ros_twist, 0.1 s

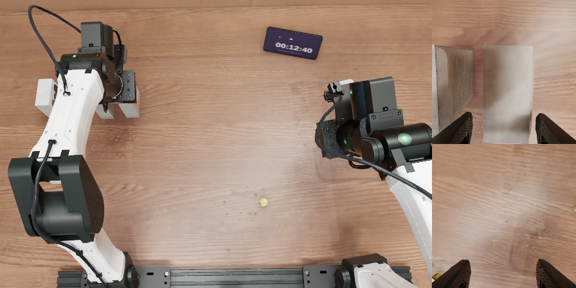R 294 -193 200, 43 11 -89, 23 -97 -1, 49. L 430 267 118, 30 1 -95, 3 -100 0, 49. Camera 31 36 905, 32 1 -95, -1 -100 -1

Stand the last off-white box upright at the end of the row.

right_twist: {linear: {x: 0.000, y: 0.000, z: 0.000}, angular: {x: 0.00, y: 0.00, z: 0.00}}
right_gripper: {position: 0.049}
left_twist: {linear: {x: -0.157, y: -0.006, z: 0.090}, angular: {x: -0.01, y: 0.08, z: 0.00}}
left_gripper: {position: 0.049}
